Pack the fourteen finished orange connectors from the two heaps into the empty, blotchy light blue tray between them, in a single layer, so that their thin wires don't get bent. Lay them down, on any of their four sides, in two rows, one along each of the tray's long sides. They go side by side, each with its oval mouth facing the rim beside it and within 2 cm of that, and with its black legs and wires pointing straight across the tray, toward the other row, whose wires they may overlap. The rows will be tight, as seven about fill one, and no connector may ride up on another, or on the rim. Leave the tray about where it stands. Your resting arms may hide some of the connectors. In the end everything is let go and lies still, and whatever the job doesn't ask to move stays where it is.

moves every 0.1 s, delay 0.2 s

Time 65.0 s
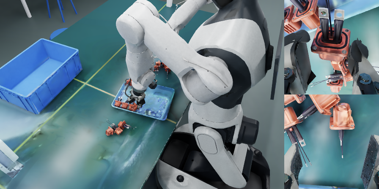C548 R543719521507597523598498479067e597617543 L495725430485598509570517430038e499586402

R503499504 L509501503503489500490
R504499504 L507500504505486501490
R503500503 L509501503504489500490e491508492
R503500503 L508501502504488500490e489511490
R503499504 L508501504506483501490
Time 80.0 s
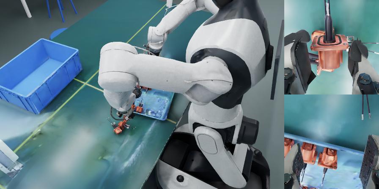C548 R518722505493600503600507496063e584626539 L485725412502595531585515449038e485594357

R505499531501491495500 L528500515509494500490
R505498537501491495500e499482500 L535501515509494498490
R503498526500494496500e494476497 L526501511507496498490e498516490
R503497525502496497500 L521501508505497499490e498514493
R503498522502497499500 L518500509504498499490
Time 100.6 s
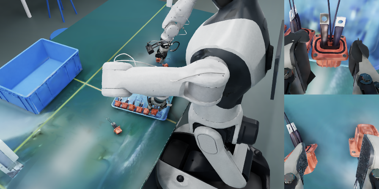C548 R533733534476597496477498597055e584603536 L522735430488597521596517476039e481623376

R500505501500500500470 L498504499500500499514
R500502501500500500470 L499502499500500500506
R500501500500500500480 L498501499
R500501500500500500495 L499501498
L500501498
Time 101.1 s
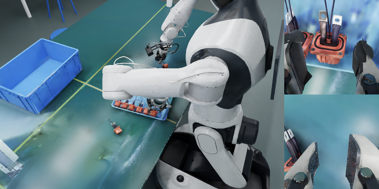C548 R532735534476597496477498597028e584606537 L522736430488597522596517476046e481625375

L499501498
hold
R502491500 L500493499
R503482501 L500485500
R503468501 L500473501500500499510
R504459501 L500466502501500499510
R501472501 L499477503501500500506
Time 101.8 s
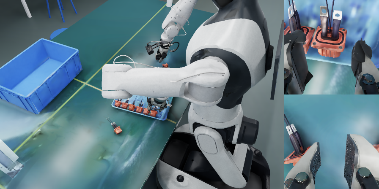C548 R533731534476597496477499597025e586603537 L522733429488597520596517476046e481623375

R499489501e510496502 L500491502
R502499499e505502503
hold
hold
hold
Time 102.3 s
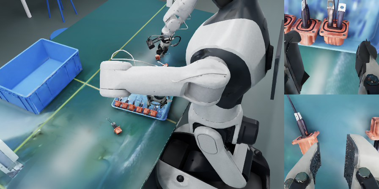C548 R534722534476597496477498597025e591597537 L522726430488597521596517476054e481618371

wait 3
R499500498501498498510 L490499496501493501500
R499500495502497496510 L481498491502486501500
R498500492504495493518 L473497486503483501507
R498501492506493490513 L470497483504482501507
R497501494504494493508 L478499486502488501505
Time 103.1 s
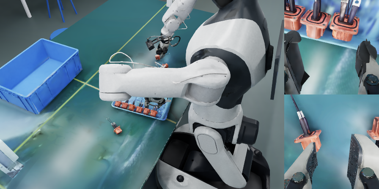C548 R534722532482598498474497596038e588596535 L515725427484596521598518492056e481618365

R497501494504493492513 L478499486502488500505
R500501493506492488511 L472497485504485501500e507505462
R497500492504493491507 L475498487503487501500e507506468
R497501491503493491513 L478499487503487500500
R498501490505492488512 L471498485504485501500
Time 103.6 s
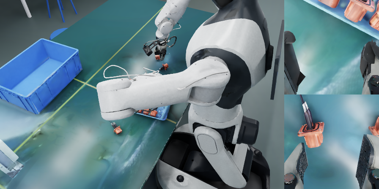C548 R533722529497600505462494592055e577595529 L503723422478595522597519514064e483618351

R496501490504493491508 L475498487503488501500
R496501490502494494500e487506492 L475498487504487501500
R498501490502495493500e488507493 L470497486505485501500
R497501490501496495500 L474499486503487501500
R497501489 L476498488504488501500e512506478
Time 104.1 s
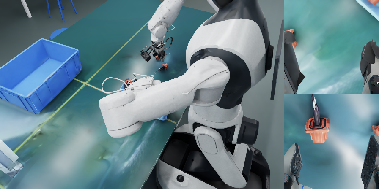C548 R532722525513598512451496587067e568597523 L490722415472593523590518540064e487619337

R498501490 L475498487505488501500e514507477
R498501490 L475499487504488501500
R500501494 L486500492502493501500
R500501494 L487499494502495501500
R500501494 L487499493502495500500
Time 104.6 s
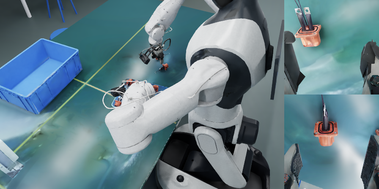C548 R531722521514598513449496586067e565598521 L480721410466591523581516556064e493621327

R499501494 L486499492502494500500
R500501495 L489500494502495501500
R500501496 L491500495501497501500
R500501496 L492500495501497500500
R500501496 L492500495501497500500
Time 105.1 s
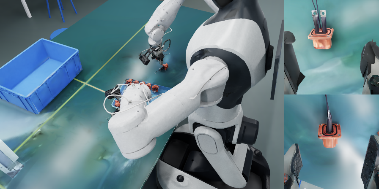C548 R530722519514598513449496586067e565598521 L475720408464590524577514562064e495621325

R500501496 L491500496501497501500
R500501496 L493501496501497500500
R501501497 L495501497
R501501498 L497500498
R501501499
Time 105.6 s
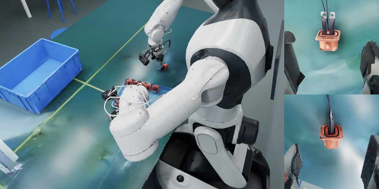C548 R530722518514598513449496586067e564598520 L472720407464590524574512566064e496621323

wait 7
R509503506500500499495 L501509493497501495500
R518506512500500499495 L503517487495501489500
R524512515499501499489 L500524488494501487491
R523516514499501499491 L498527491494501486491
R517521510499501499492 L496526497495501490492
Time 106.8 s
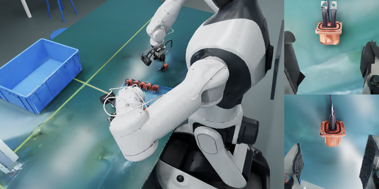C548 R535725521515598512449497586060e566599522 L472726403476595519576506565062e495621325

R511523505e502519510 L494523501497500495500
R506520503e501518508 L498520503
R504518502 L498517502
R502513502 L499512502
R501509502 L500509502
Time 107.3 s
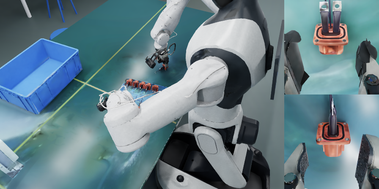C548 R541735524516598511450499587053e567605526 L471736403486598515577502564054e490624331

R500505502500500500472 L500505502500501500471
R500502502500500501472 L501502501500501500471
R499500501500500501481 L501501500500500500482e502504498
R500500500500500500487 L501501500500500500488e502504498
R500500500500500500487 L501501500500500500488
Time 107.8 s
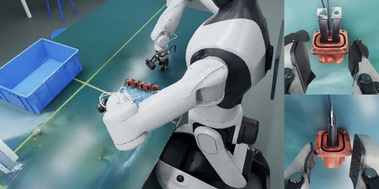C548 R541737525516598511450498587038e566607526 L470738403486598515577502564038e490625333

R500500500500500500487 L501501500500500500488
R499491500 L501491499
R498482499 L502482499
R496468499 L503469498
R495459498 L503460498
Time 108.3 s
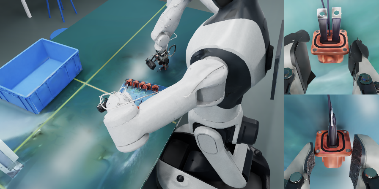C548 R541735524516598511450499587038e567606526 L471736403486598514577501564038e491625331

R495472499e514483504 L500473501
R497489499e509496505 L498489503
hold
hold
hold
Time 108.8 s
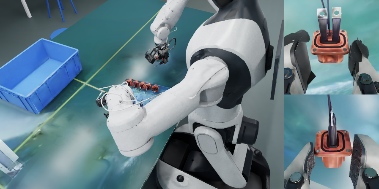C548 R540724524516598511450499587038e572598527 L471726402486598515577501564038e493621326

hold
hold
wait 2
R499500490498496502490
R499500480497493504490
R498499469495488506490
